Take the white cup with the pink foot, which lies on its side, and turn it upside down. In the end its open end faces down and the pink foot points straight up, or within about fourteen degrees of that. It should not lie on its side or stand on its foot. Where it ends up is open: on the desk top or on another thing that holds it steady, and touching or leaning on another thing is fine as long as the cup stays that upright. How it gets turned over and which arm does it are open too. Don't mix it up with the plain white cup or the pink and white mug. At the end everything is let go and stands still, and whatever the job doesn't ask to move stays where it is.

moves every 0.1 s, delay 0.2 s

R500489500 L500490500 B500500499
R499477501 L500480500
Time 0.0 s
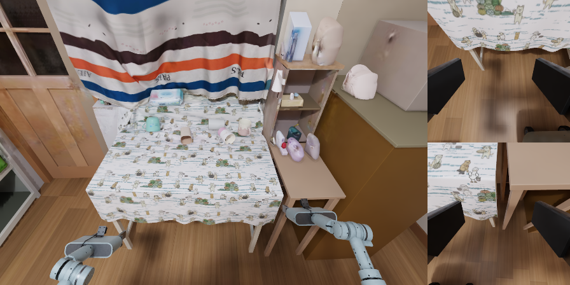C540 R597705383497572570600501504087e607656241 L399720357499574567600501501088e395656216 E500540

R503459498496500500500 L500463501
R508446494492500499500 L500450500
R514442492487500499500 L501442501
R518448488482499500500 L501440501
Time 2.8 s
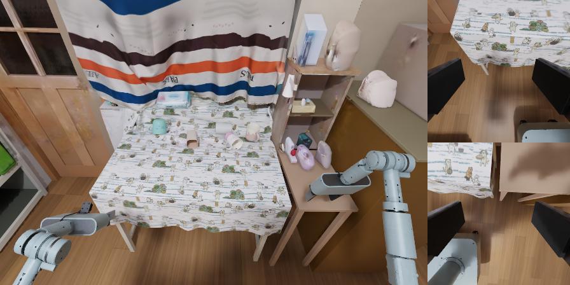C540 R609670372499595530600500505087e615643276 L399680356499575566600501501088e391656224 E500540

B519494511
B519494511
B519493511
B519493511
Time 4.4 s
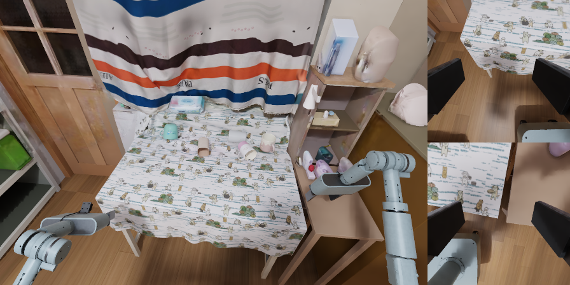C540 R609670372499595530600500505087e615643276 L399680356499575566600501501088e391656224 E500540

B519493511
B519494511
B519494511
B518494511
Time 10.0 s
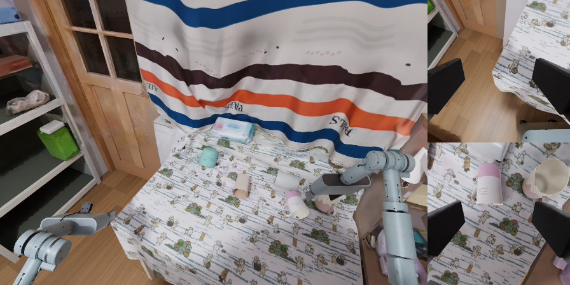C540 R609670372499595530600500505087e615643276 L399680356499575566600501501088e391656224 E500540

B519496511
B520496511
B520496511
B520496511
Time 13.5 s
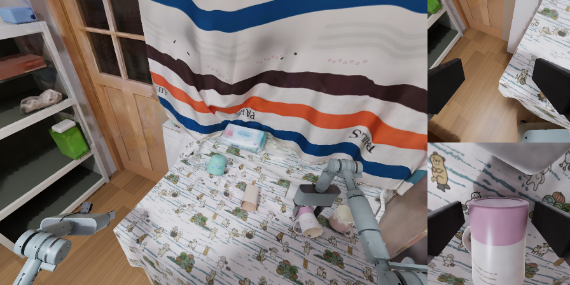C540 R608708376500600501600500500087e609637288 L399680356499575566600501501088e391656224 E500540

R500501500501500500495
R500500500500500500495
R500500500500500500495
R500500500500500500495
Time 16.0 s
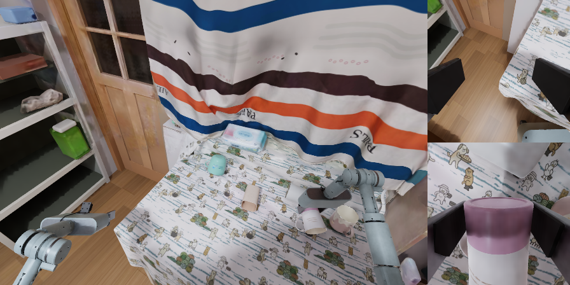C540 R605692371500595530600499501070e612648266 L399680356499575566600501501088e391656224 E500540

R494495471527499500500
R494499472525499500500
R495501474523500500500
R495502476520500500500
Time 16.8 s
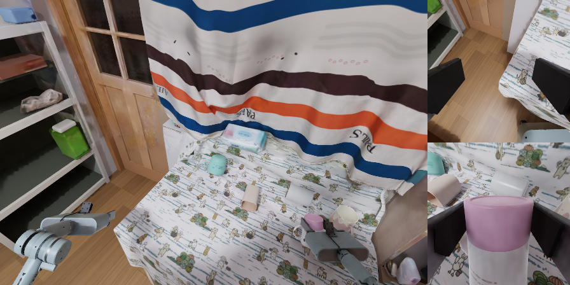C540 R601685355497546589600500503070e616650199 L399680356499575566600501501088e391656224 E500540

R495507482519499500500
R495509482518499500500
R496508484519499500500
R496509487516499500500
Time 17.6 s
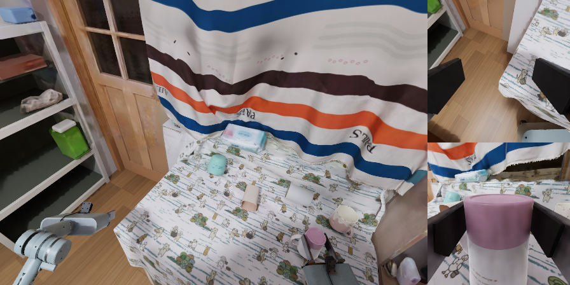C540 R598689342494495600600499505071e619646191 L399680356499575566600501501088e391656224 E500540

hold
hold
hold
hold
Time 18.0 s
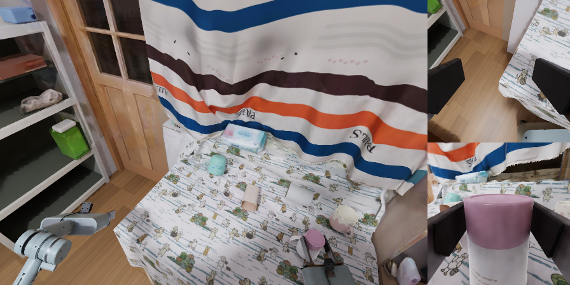C540 R598690342495492600600500505071e618647193 L399680356499575566600501501088e391656224 E500540

hold
R500502500
R500503500
R500503500
R500503500
R500503500
R500502500
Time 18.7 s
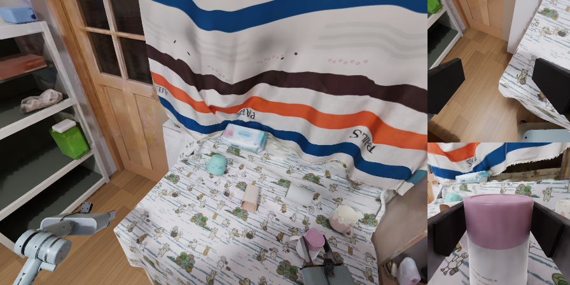C540 R598691342495492600600500505071e618648193 L399680356499575566600501501088e391656224 E500540

R500503500
R500503500
R500503500
R500503500
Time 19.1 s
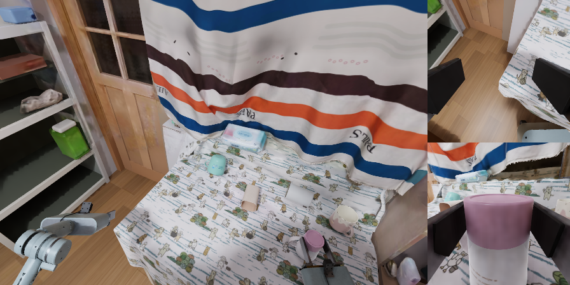C540 R598692342495492600600500505071e618648194 L399680356499575566600501501088e391656224 E500540

R500503500
R500502500
R500502500
R500503500
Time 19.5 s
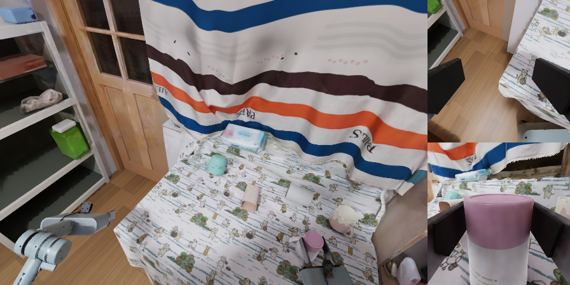C540 R598693342495492600600500505071e618648194 L399680356499575566600501501088e391656224 E500540

R500503500
R500503500
R500503500
R500503500
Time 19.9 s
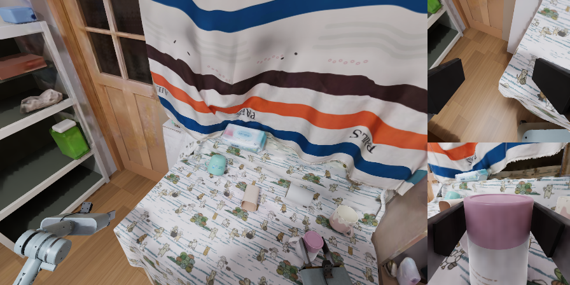C540 R598694342495491599600500505071e617649195 L399680356499575566600501501088e391656224 E500540

R500500500
R500500500
hold
hold
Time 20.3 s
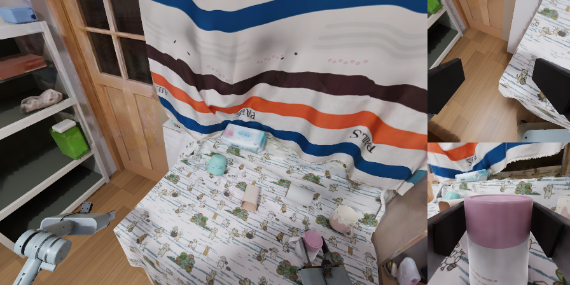C540 R598694343495491599600500505071e617649195 L399680356499575566600501501088e391656224 E500540

R500501500500500500517
R500500500500500500517
R500500500500500500506
hold
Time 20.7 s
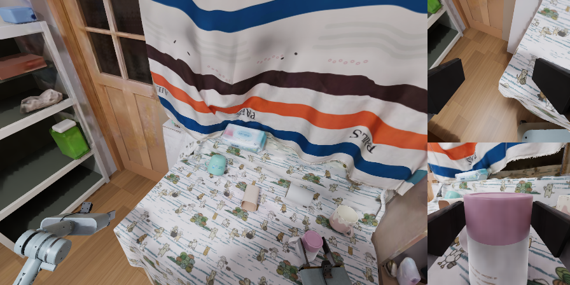C540 R598695343495491599600500505084e617649195 L399680356499575566600501501088e391656224 E500540

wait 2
R500499494
R500499488
R501495476
R501491468
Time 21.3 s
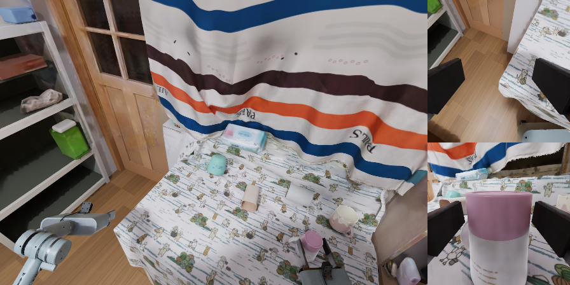C540 R598695341494492600600500506088e617648194 L399680356499575566600501501088e391656224 E500540

R501488468
R501486472
R501488481
R501492488
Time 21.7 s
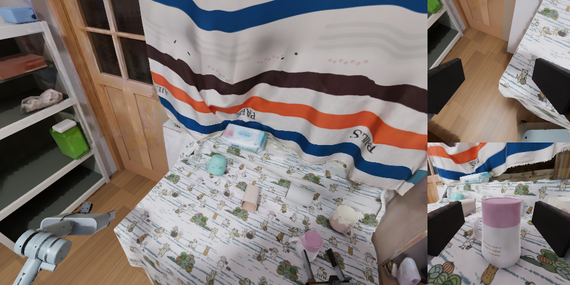C540 R598690329494492600600501506088e618643184 L399680356499575566600501501088e391656224 E500540

R501496495
hold
hold
hold
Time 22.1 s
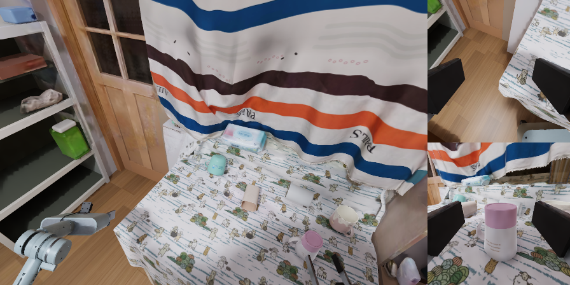C540 R598687325494492599600501506088e619640179 L399680356499575566600501501088e391656224 E500540

hold
hold
hold
hold
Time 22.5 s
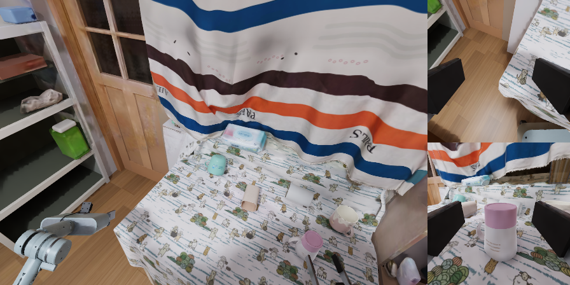C540 R598687325494492599600501506088e619640179 L399680356499575566600501501088e391656224 E500540

hold
hold
hold
hold
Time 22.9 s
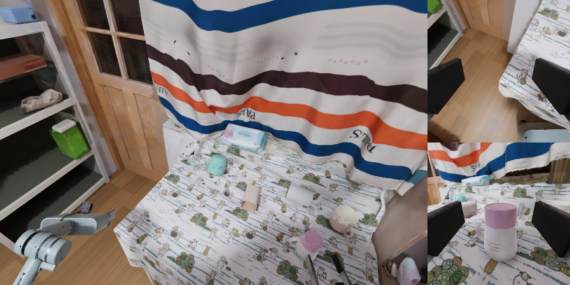C540 R598687325494492599600501506088e619640179 L399680356499575566600501501088e391656224 E500540

hold
hold
hold
hold
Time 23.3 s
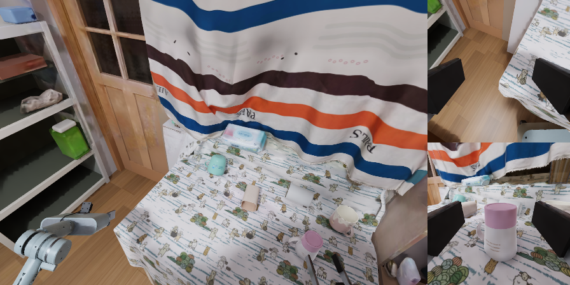C540 R598687325494492599600501506088e619640179 L399680356499575566600501501088e391656224 E500540

done
